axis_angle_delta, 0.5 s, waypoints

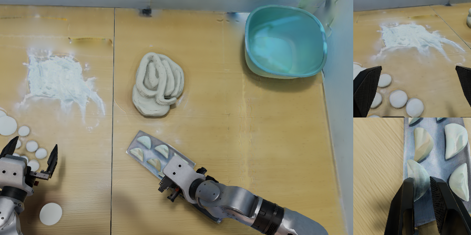R 223 -83 31, 36 44 -82, 77 -64 -1, 16. L 297 221 79, 92 -22 -32, -23 -97 1, 82. Camera 168 24 839, 24 -15 -96, -4 -99 15

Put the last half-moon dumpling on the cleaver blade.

right position: 0.0 -0.1 -0.8; rotation: -0.63 -0.72 -0.30 0.3; gripper: 2.6
left position: 0.0 0.0 0.0
